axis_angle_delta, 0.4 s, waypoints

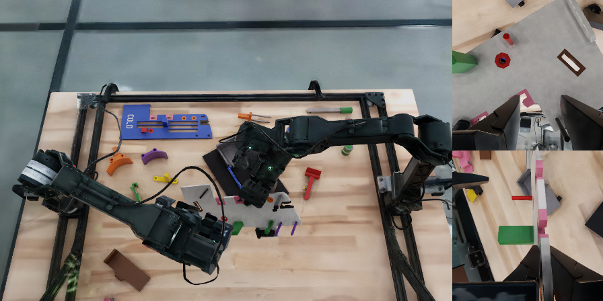R -33 -36 174, -44 44 -78, 71 -36 -60, 6. L -64 74 172, 51 -32 -80, 44 90 -8, 31. Camera -310 11 1041, 43 1 -90, 0 -100 -1

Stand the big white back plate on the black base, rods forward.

right position: -5.6 -3.0 2.4; rotation: -0.61 0.73 -0.30 26.5; gripper: 0.0
left position: -2.9 1.5 2.6; rotation: 0.29 0.09 -0.95 26.3; gripper: 3.0
